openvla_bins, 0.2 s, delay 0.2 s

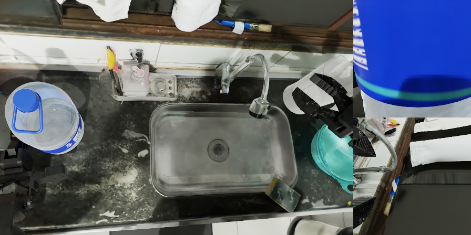R 335 -86 650, -63 -69 36, 77 -55 32, 67. L -460 12 746, -20 -84 50, -14 53 83, 13. Camera 865, 19 -25 -95

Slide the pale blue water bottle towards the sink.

109 131 114 137 122 124 177 139 123 131 127 129 138 31
